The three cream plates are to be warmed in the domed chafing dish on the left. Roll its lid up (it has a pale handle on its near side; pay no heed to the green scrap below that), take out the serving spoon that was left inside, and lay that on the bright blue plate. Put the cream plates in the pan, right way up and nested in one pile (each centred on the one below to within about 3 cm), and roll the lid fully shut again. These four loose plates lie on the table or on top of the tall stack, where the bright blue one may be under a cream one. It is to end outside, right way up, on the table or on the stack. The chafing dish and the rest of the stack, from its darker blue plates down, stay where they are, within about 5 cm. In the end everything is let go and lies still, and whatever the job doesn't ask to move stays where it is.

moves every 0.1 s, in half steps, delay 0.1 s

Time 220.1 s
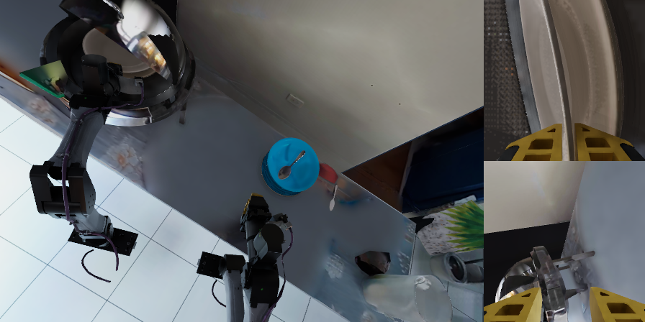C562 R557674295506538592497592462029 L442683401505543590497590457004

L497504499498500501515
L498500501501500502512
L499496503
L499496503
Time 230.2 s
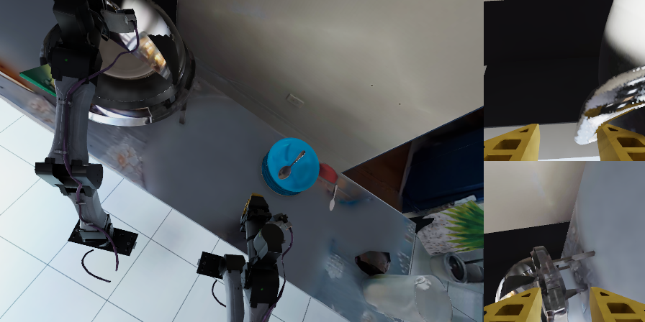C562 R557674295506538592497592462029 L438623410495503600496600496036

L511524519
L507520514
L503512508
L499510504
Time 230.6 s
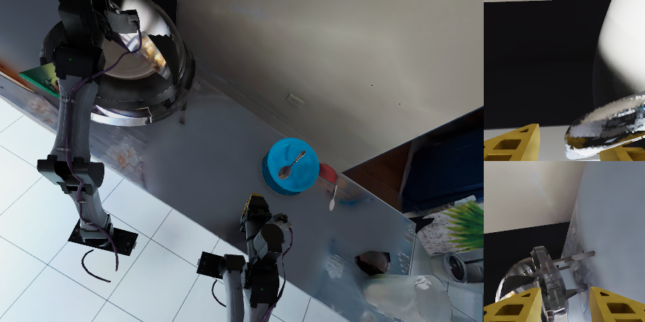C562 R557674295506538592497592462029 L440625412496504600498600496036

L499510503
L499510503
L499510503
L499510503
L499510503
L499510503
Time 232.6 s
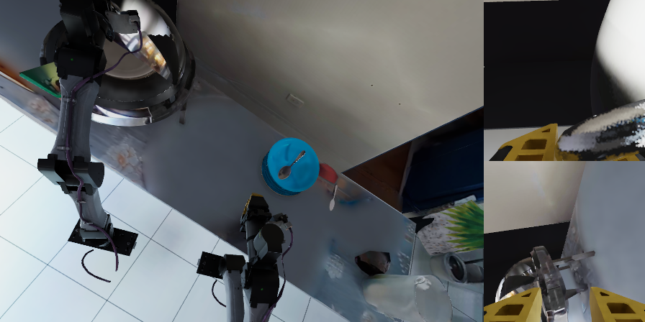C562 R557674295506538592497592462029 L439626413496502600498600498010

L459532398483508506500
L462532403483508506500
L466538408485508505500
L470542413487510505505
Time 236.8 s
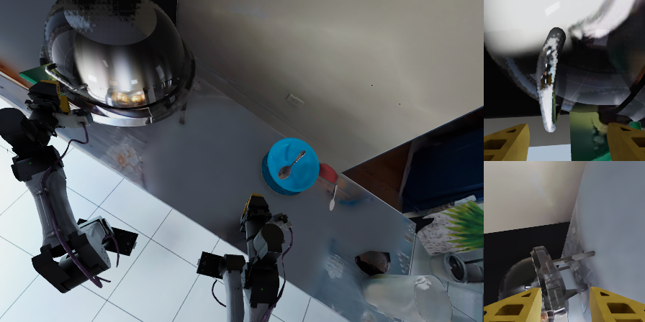C562 R557674295506538592497592462029 L415665359507509599501600491051

L512470443507506508500
L513466447510506509500
L517462452510506509500
L515462459510506509500
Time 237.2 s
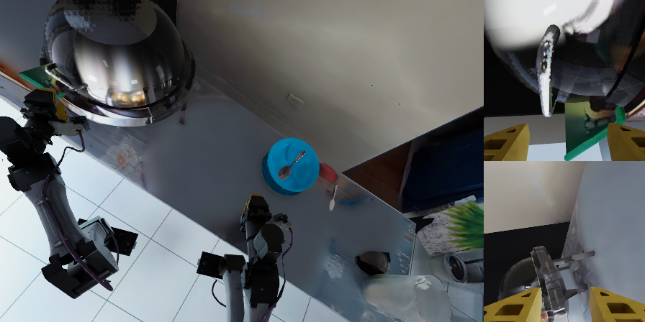C562 R557674295506538592497592462029 L414665353507510599503599490051

L514464461508506510500
L515466463508506510500
L515466463508506510500
L517464464510506509500
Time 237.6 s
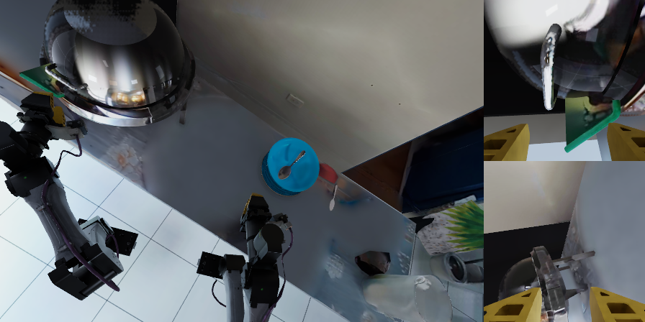C562 R557674295506538592497592462029 L414665350508511599503599489051

L517466469510504509500
L517466475510504509500
L516468480510504509500
L514468480510504509500
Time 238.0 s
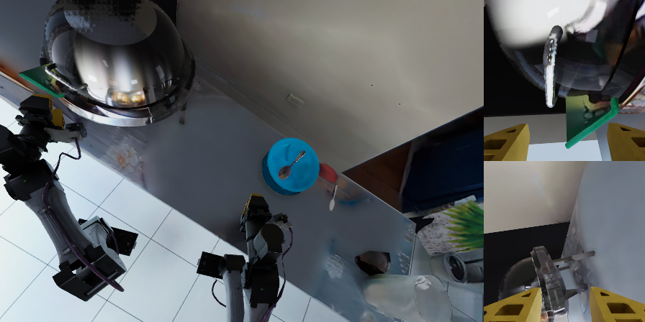C562 R557674295506538592497592462029 L414665348508510599503599489051

L512468481510504509500
L512466481510504511500
L512468485508502510500
L509476490507502508500
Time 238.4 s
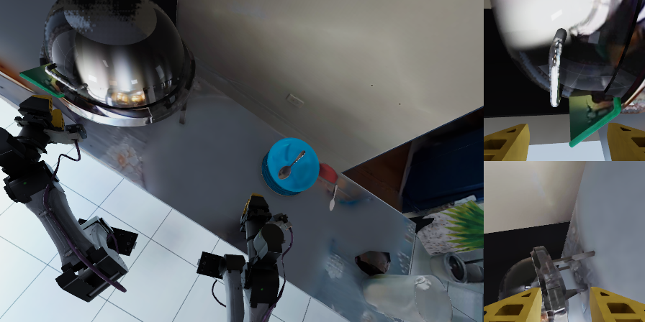C562 R557674295506538592497592462029 L415662347509508599500600492051

L505486496
L502490499
L500492500
L498492501
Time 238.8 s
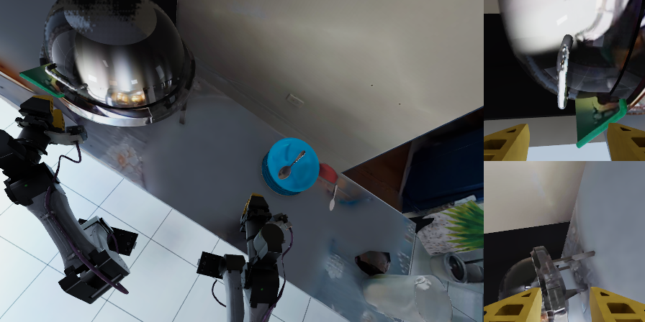C562 R557674295506538592497592462029 L416662346510507599499600493051

L498492501
L498492501
L498492501
L498492501
L500492500
L500492500
L500494500
L498494501
L498496501
hold
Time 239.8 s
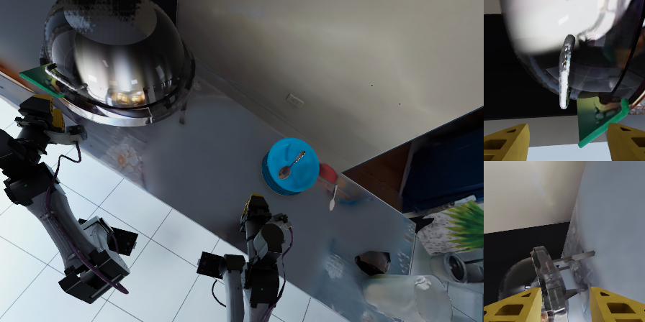C562 R557674295506538592497592462029 L416661346510507599499600493051

hold
hold
hold
hold
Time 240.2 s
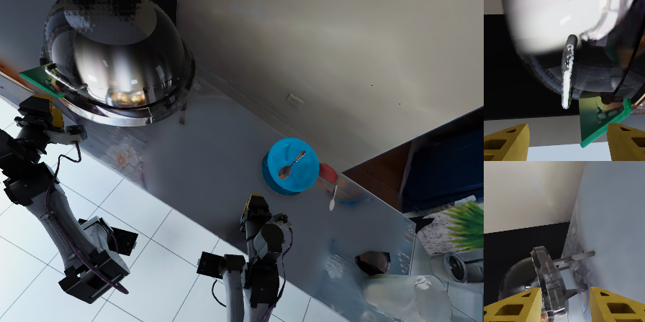C562 R557674295506538592497592462029 L416661346510506599498600494051

hold
hold
hold
hold
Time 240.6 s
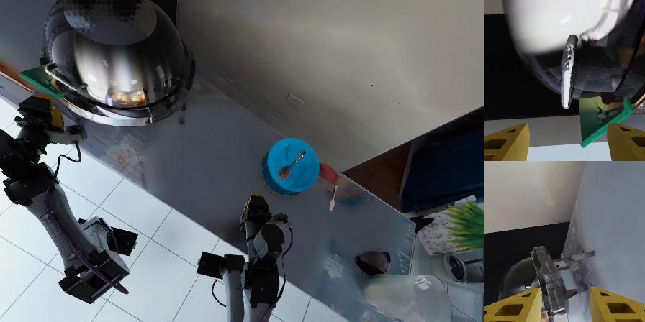C562 R557674295506538592497592462029 L416660346510506599498600494051

hold
hold
hold
hold
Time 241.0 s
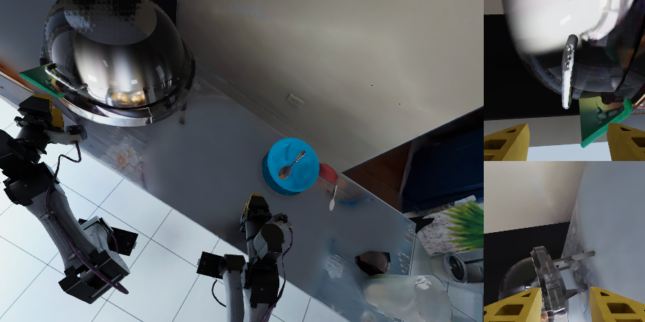C562 R557674295506538592497592462029 L416660346510506599498600494051

hold
hold
hold
hold
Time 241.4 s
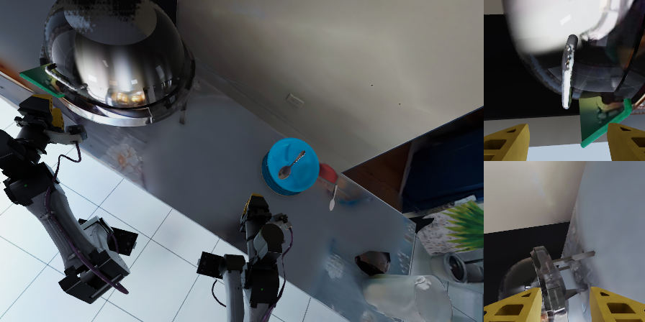C562 R557674295506538592497592462029 L416660346510506599498600494051

done
